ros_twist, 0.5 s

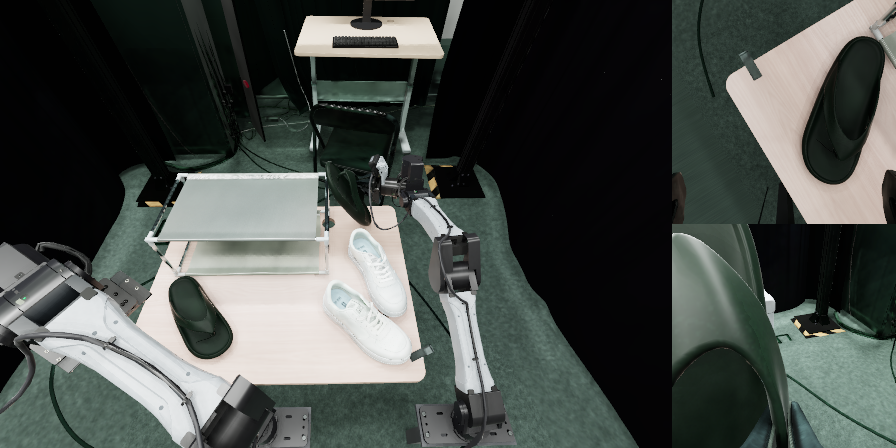R 637 -12 171, 36 92 -15, 93 -36 4, 7. L 140 468 311, 23 40 -89, 86 -51 0, 98. Camera -52 65 816, 63 -1 -78, -2 -100 0

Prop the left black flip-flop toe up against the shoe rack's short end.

right_twist: {linear: {x: 0.003, y: 0.006, z: -0.008}, angular: {x: 0.01, y: 0.01, z: -0.01}}
right_gripper: {position: 0.000}
left_twist: {linear: {x: 0.000, y: 0.000, z: 0.000}, angular: {x: 0.00, y: 0.00, z: 0.00}}
left_gripper: {position: 0.098}
